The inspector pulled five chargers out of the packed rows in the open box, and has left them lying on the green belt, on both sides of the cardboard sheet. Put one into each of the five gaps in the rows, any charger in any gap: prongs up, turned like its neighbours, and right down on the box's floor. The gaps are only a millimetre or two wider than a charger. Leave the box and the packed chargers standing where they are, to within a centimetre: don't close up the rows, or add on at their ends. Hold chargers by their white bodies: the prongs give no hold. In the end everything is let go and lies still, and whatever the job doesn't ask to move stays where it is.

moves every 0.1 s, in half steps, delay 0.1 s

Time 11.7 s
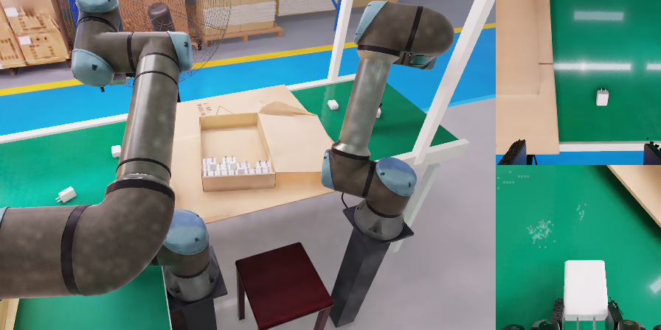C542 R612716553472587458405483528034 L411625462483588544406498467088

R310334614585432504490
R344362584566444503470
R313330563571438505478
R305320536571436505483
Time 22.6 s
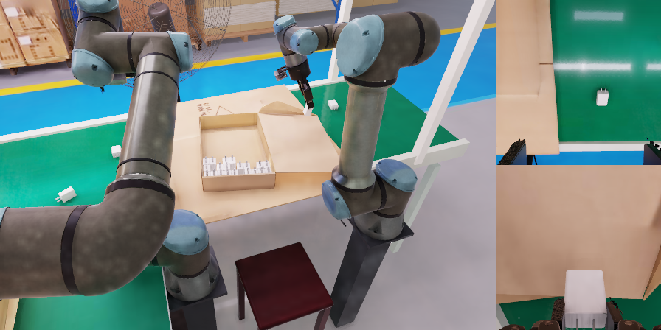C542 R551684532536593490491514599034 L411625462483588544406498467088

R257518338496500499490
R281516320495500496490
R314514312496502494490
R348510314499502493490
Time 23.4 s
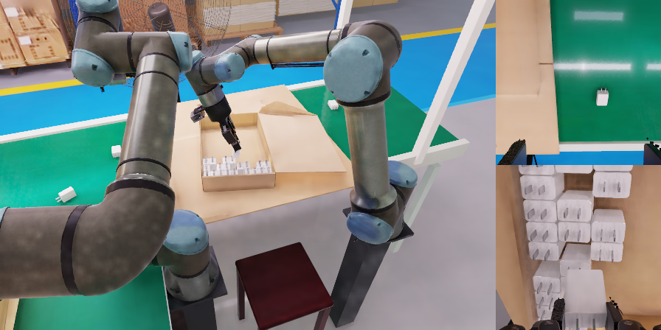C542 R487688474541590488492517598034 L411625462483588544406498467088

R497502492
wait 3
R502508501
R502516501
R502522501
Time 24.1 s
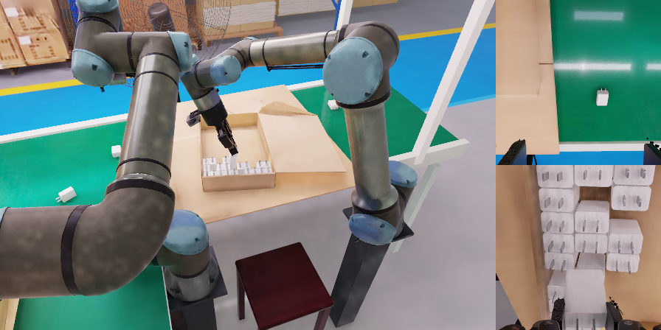C542 R487689473541590488492517598034 L411625462483588544406498467088

R503520503
R503516503
R501514503
R500514500
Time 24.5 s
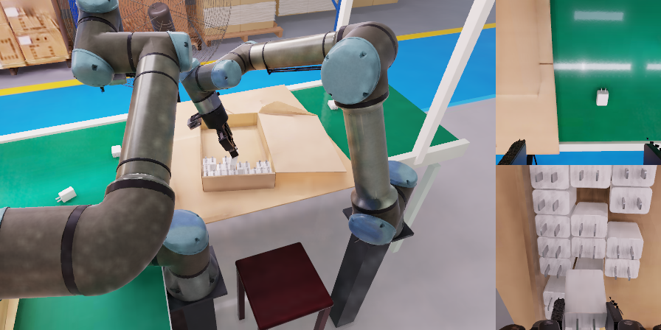C542 R487692473541590488492517598034 L411625462483588544406498467088

R501514498
R503514499
R503512499
R500512500
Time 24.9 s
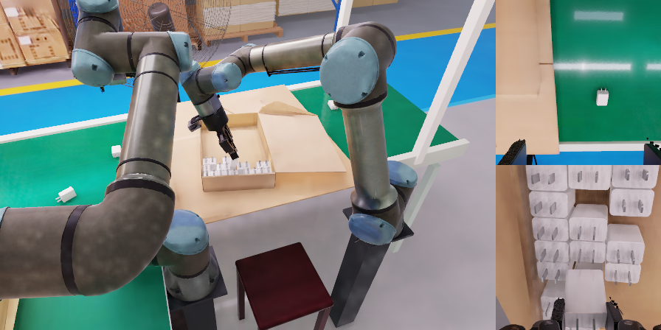C542 R487694473541590488492517598034 L411625462483588544406498467088

R500508500
R500508500
R502506501
R502506501
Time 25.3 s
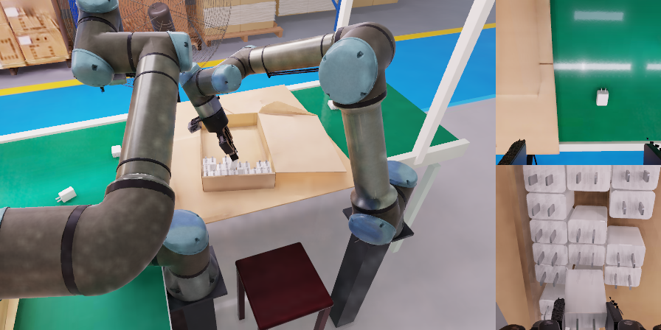C542 R487695473541590488492517598034 L411625462483588544406498467088

R504504501
R505504504
R505504504
R503504503
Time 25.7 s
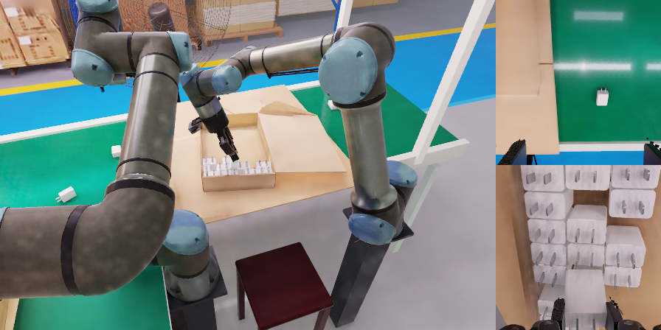C542 R487696473541590488492517598034 L411625462483588544406498467088

hold
R502504501501498498490
R500504500
R498506499503498497490
R496504499504498495490
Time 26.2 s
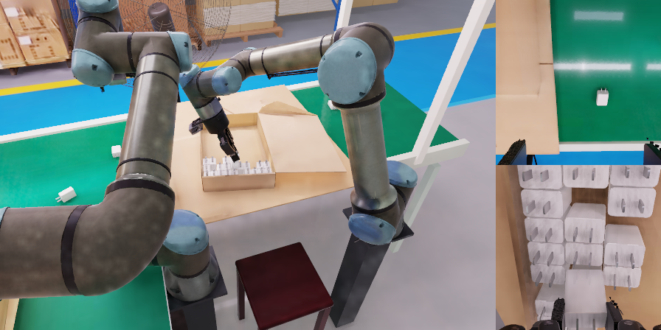C542 R488697474542590488492516598034 L411625462483588544406498467088

R496504499504498495490
R498504499504500495490
R499504497
R499504497503500497490
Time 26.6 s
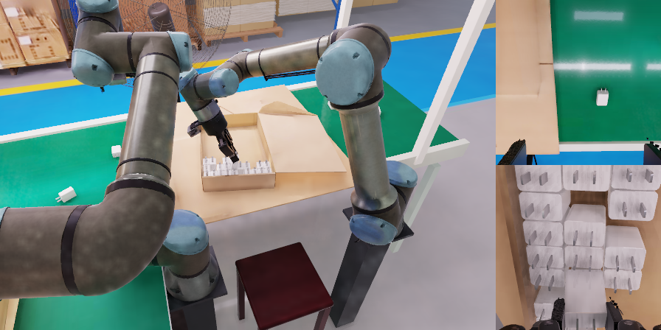C542 R487697473544589491492514599034 L411625462483588544406498467088

hold
hold
hold
hold
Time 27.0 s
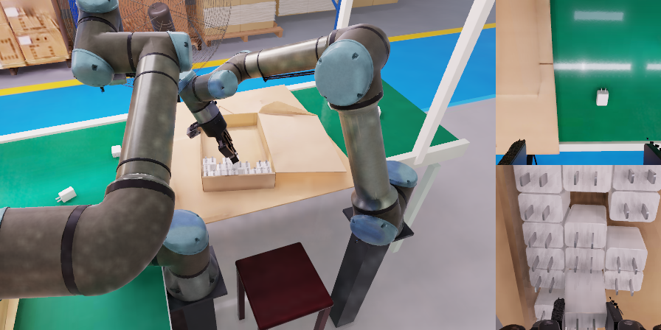C542 R487698473545589492492513599034 L411625462483588544406498467088

R494506498508498490490
R491514494517498479490
R492524493518498477490
R496526494513500484490
R497526497509500488490
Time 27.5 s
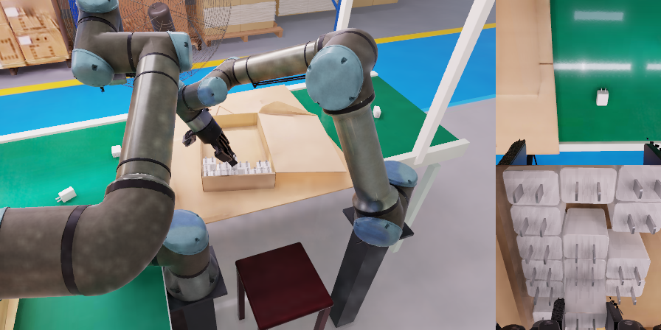C542 R486700472554584499492506599034 L411625462483588544406498467088

R497518497506498491490
R498512499502498494514
R500504500
hold
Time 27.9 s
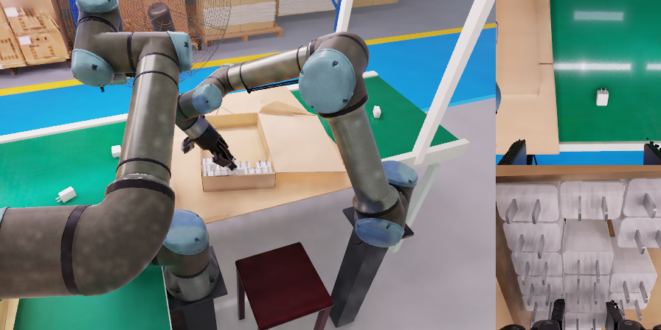C542 R486704472558581502491503600037 L411625462483588544406498467088

R500498500502500501496
R500488500502500501489
R500476500500500500490
R502466501500500500513
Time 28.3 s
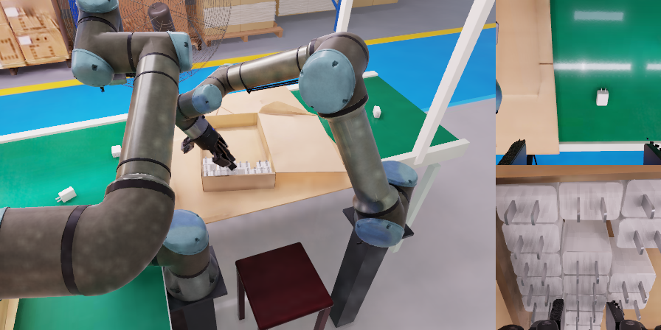C542 R486702472558581503491503600036 L411625462483588544406498467088

R499464502500500500512
R499464502500500500511
R499464502
R499476502
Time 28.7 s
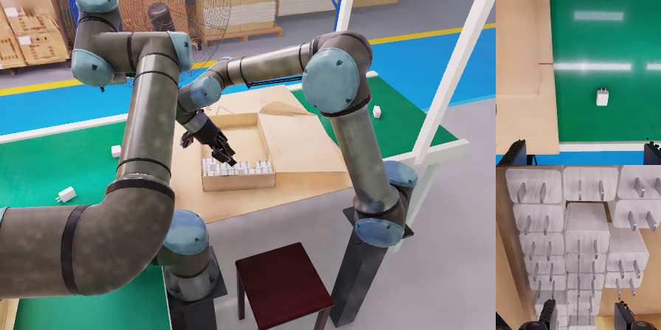C542 R486697472559581503491503600048 L411625462483588544406498467088

R499488502
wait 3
R502500505501502503500
R503500520502506505500
R508502544506514513500
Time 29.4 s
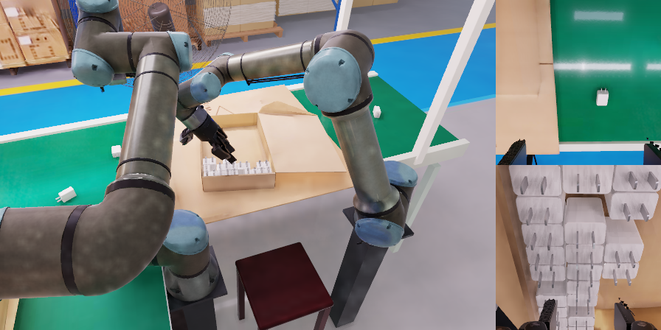C542 R486695473558582502492503600048 L411625462483588544406498467088

R512504572509522516500
R520504596513528522500
R528502619516532526500
R540498637520538532500
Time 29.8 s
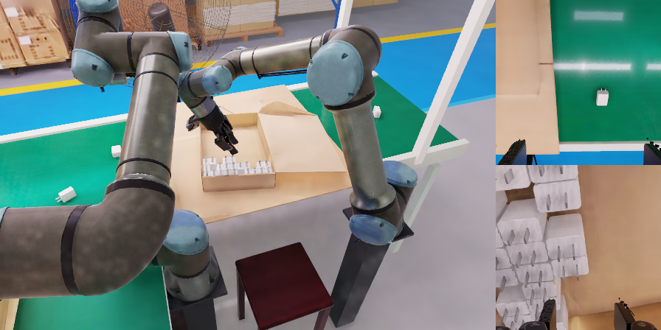C542 R489695489547588500508496600048 L411625462483588544406498467088

R556494651523542535500
R570488666526548536500
R590482674531550536500
R609472679535554536500
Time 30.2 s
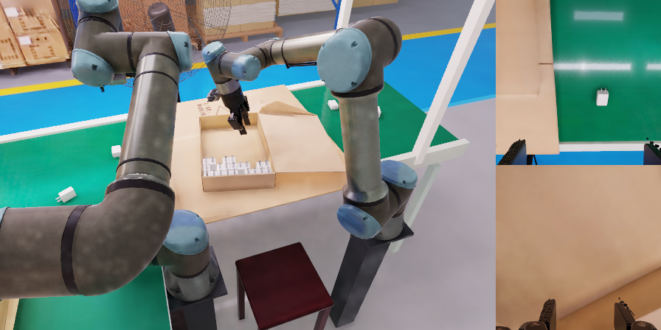C542 R498694514529596503533487593048 L411625462483588544406498467088

R634464678540554535500
R655454674544556535500
R675446660546556531500
R692436645548556530500
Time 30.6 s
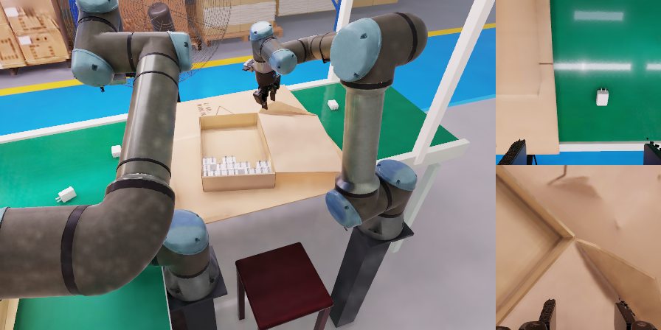C542 R522687546511597521566476571048 L411625462483588544406498467088

R706430625550556526500
R714424600551554523500
R717420576552552516500
R718416552551550514500
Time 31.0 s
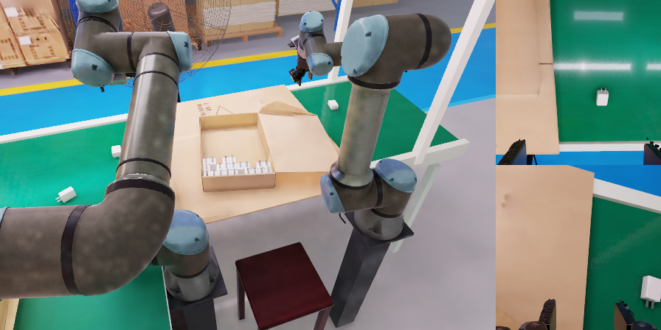C542 R564672570509586551591472531048 L411625462483588544406498467088

R711418528550546509500
R698420506547542506500
R682424486544540503500
R663430475539536500500
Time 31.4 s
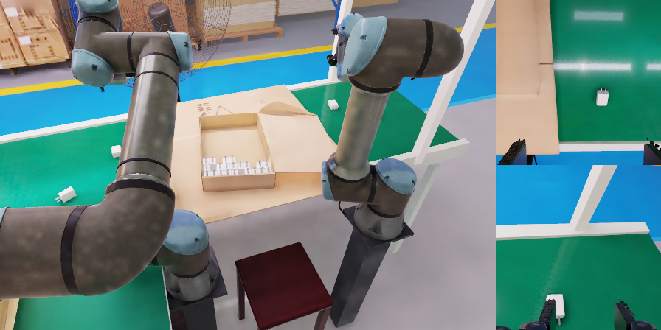C542 R596659573521570568596472500048 L411625462483588544406498467088

R641436466535532499500
R614446463529526497500
R589456465525520497500
R563470471516514498500
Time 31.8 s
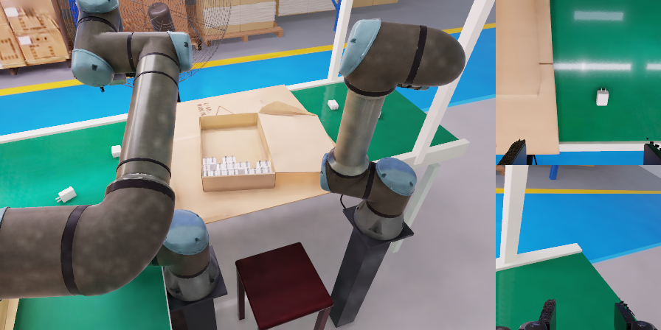C542 R623647567537552577593473474048 L411625462483588544406498467088

R538484481509508499500
R516494493
R503500497
hold
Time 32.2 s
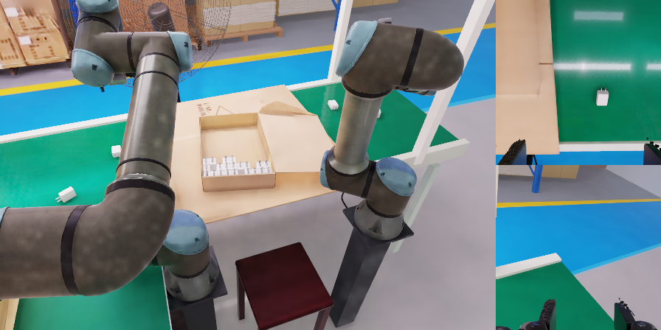C542 R628645565540549577592474469048 L411625462483588544406498467088

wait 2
R502514505
R512546518499496504500
R526594536494492509500
R540640546490488513500
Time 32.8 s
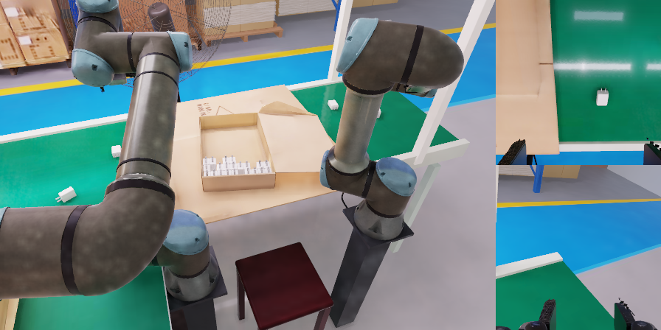C542 R629649566538550578592475471048 L411625462483588544406498467088

R545672544490486515500
R548690532492484520500
R543696517494484521500
R534688501497484525500
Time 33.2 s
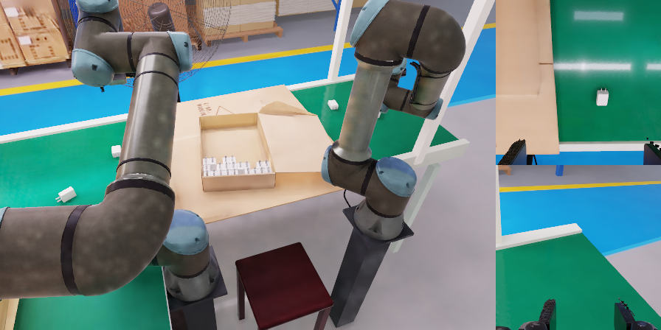C542 R637679574525557578597484480048 L411625462483588544406498467088

R522668487498486521500
R514640480501488520500
R506604479500492515500
R502566484502494512500
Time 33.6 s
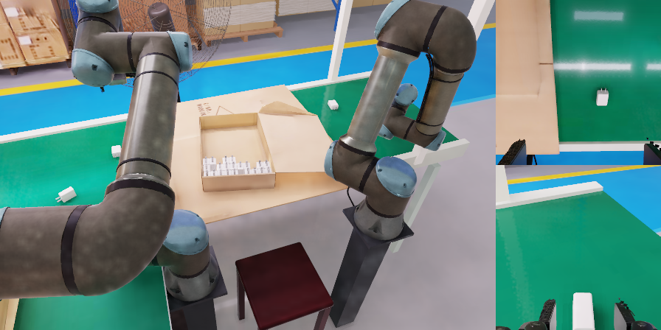C542 R641708572511560579599496489048 L411625462483588544406498467088

R499528491
R501510498
hold
hold
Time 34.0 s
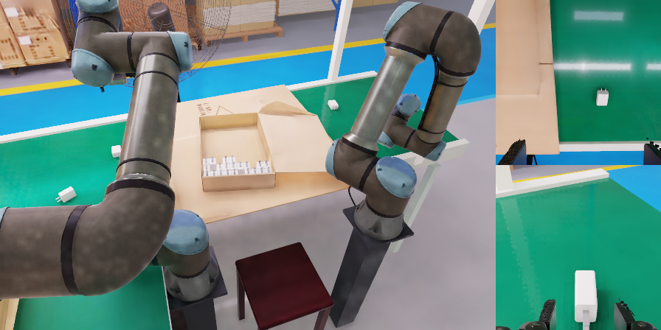C542 R641713570507560580600500491048 L411625462483588544406498467088

hold
R501510507
R504520512
R505528519
R503528519
R504524517
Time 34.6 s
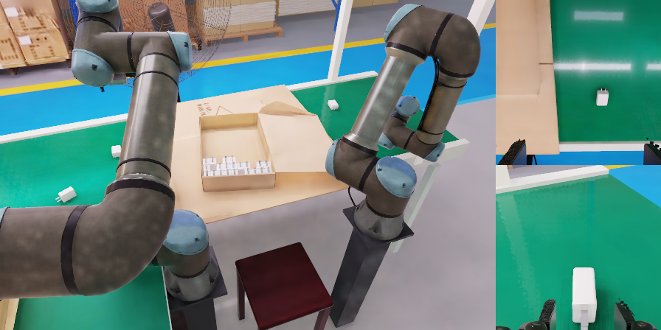C542 R642717572507560580600500491048 L411625462483588544406498467088

R502524516
R502524516
R500526517
R500518511
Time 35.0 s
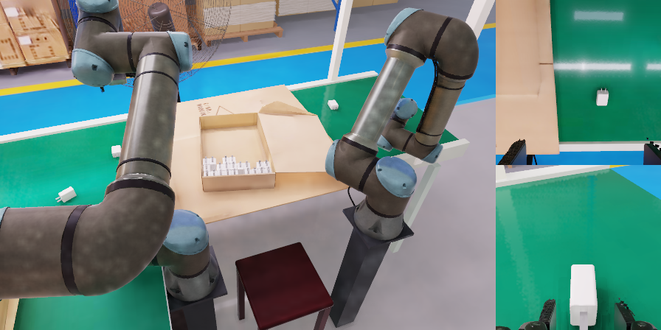C542 R642721575507560580600500491048 L411625462483588544406498467087

R499514508
R499512508
R499510508500502500460
R500506504500502500460
